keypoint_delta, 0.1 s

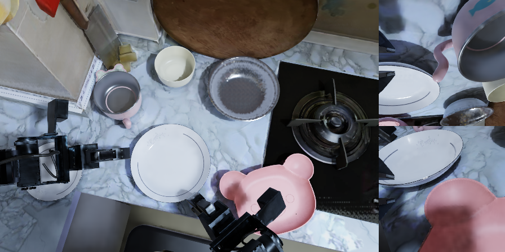R 15 732 51, -48 74 47, 39 67 -64, 26. L -167 733 170, 73 65 23, 68 -73 -11, 25. Camera 782, 0 95 31, 100 0 0

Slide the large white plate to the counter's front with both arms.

R491514515501502498497496504 L518513499497502500504496499
